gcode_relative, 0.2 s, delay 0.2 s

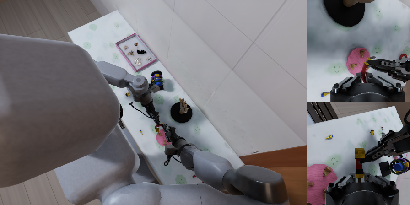R 297 0 120, 7 75 -65, 47 55 69, 18. L 274 25 126, 3 -58 -82, 12 -81 57, 9. Camera 107 -174 1105, 21 31 -93, 83 -56 0

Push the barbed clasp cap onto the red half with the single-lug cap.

T1 G91 G1 X0.9 Y-0.9 Z-0.9 A-0.2 B-0.1 C0.0 S0.0
T2 G91 G1 X0.4 Y0.1 Z0.0 A0.2 B-0.3 C0.0 S0.0
